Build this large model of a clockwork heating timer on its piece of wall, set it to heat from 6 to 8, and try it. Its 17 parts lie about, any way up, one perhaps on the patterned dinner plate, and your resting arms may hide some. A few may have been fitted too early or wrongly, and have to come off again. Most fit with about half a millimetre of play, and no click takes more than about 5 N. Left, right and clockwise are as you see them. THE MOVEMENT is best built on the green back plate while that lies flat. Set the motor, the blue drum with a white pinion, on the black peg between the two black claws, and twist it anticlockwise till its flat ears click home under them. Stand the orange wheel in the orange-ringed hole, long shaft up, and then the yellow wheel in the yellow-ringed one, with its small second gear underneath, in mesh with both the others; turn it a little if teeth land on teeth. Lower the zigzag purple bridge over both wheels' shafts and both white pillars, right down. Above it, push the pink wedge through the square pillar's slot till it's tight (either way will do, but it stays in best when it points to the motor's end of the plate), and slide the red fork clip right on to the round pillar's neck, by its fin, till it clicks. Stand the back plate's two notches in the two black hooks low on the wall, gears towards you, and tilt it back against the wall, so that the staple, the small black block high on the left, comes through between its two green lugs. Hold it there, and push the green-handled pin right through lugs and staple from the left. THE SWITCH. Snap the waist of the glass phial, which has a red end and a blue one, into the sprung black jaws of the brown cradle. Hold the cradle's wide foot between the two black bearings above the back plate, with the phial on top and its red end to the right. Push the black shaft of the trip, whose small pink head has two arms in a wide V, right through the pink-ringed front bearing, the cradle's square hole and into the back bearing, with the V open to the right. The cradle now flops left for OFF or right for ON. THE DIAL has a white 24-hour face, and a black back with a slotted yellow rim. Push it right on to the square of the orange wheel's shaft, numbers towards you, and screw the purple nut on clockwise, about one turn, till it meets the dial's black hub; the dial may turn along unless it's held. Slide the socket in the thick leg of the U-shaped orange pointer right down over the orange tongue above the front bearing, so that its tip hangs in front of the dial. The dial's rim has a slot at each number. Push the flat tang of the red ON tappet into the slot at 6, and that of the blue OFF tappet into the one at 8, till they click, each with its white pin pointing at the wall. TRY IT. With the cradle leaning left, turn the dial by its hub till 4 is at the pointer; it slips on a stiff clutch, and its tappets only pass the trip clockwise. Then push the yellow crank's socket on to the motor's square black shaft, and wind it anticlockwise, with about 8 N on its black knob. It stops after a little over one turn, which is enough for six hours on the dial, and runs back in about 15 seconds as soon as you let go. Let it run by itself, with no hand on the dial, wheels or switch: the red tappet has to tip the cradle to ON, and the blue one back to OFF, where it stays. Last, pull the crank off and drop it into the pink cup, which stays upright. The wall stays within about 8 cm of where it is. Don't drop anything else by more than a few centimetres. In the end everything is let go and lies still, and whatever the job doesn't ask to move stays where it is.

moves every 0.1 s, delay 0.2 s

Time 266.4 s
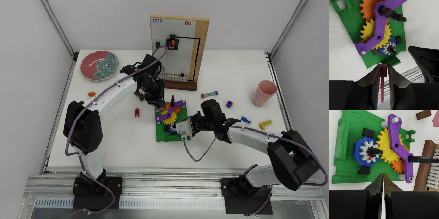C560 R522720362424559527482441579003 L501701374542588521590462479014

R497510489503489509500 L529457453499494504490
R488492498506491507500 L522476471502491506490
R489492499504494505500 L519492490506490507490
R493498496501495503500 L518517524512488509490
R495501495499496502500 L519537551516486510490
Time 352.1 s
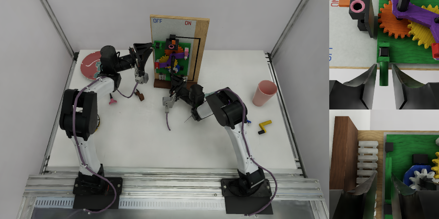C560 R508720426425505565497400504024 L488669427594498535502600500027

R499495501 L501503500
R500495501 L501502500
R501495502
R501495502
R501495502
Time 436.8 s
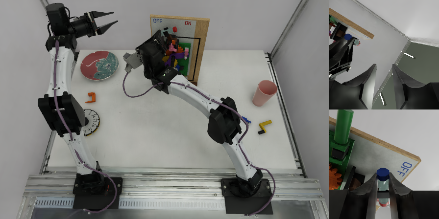C560 R495651428494510599457410507020 L455632429579513560476417551028

R500498500500500500522
R501491500
R503484498504500503500
R503484499504500503500
R503484499504500503500
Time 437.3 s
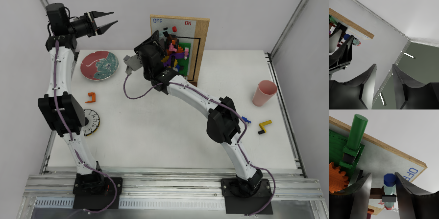C560 R495655428495513599455411510042 L455632429579513560476417551028

R503484499504500503500
R503485498503500503500
R503486499503500502500
R503488498
R502489498
R502492499
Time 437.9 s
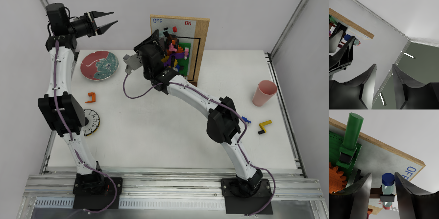C560 R495654428494512599456411508042 L455632429579513560476417551028

R502493499
R502494499
R502494498
R502495499
R502495499
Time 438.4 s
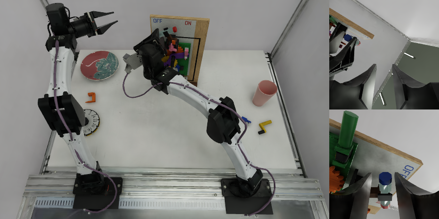C560 R495652428494511599456410507042 L455632429579513560476417551028

R502496499
R501498499
hold
hold
R499503500
R499504500
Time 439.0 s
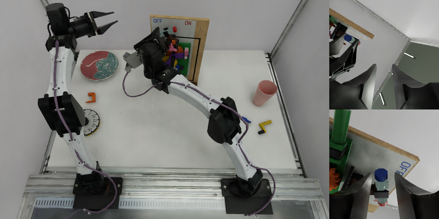C560 R495650428494510599457410506042 L455632429579513560476417551028

R499504500
R500504501
R500503501
R499503501
R499503500
R499503500
R499503501
R500503501
R500502486 L487518506496493504531
R501501472 L474535512492486508531
R503499458 L462553513488480512522
R501489449501501502500 L453560511487477516500
R504483439498502503500 L450560502487478519500
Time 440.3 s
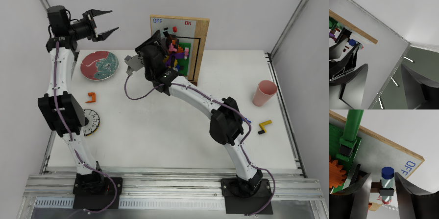C560 R496653425494513599454412509042 L452639431576519563475420554058

R509483433494503503500 L451558496487480522500
R519488427490504501500 L453559487485483524500
R527494424487505498500 L453562481484484525500
R535507436485506495500 L454565473481487525500
R540520450483507491500 L453566466479489525500
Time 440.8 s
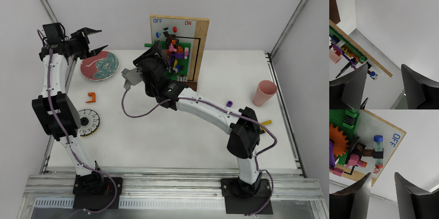C560 R497644400491516598456411511042 L435664432552546572476427564059

R542543483480509488500 L454564458478492525500
R540561508478509485500 L456563451476494525500
R541576530475510486500 L459560442474497524500
R545585542472509487500 L461556437473499523500
R547590544469509491500 L464552429471502522500
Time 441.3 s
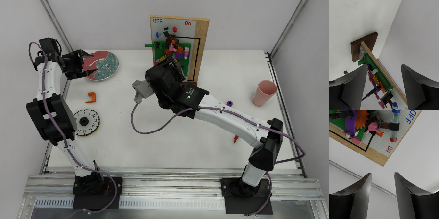C560 R511644387496532595454415527042 L419689419529575560484442580059

R544596540467508493500 L466550423470504521500
R545597531465508496500 L470544416468507519500
R548593524465509499500 L472540411467508517500
R552588515465510502500 L477534415468510515500
R555584509465512505500 L481532419470510512500
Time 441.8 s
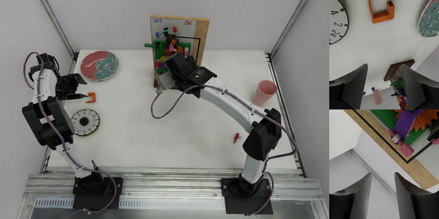C560 R533669403512560579455432558042 L407708395511595530496470595059

R556580501465513507500 L487534442478509509500
R556578495465515509500 L492537462485506506500
R555575486465517511500 L494526479491504504500
R554572480465518513500 L493514491496503504500
R551567472466519516500 L492506497498502504500
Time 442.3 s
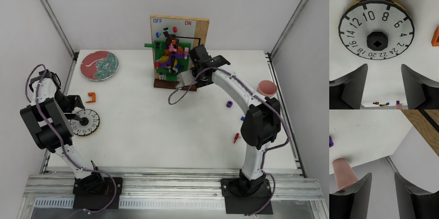C560 R557693408518585550473455585042 L403721373503600503506497600059

R549563466466521517500 L494505496497501503500
R541560463468520518500 L495505494496501502500
R533558462470520517500 L496505493496501502500
R517559468476513513500 L497504493496501501500
R504561474481508509500 L498504494497500500500
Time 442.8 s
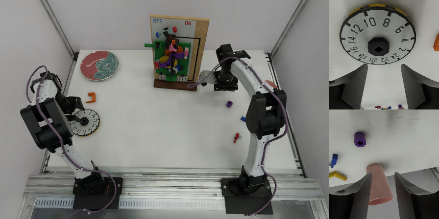C560 R580710402510598517503482598042 L402723373501600503508497600059

R496551479485503506500 L500503495
R493540484489501504500 L501503496
R494528489491501503500 L502503496
R495522489492501502500 L502502497
R496521487491501502500 L502501498
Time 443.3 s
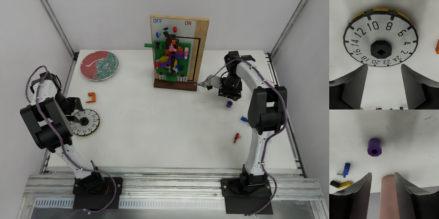C560 R585722398503600506513494599042 L401724372499600501508499600059

R496521487491501502500
R497519487492501501500
R498515488493501501500
R499507492496500500500
R499501497
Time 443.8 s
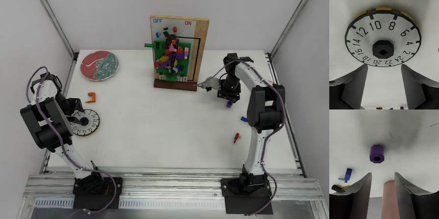C560 R584726396501600501514498599042 L401724372500600500508500600059

R500498498
R500498498
R500498498
hold
hold
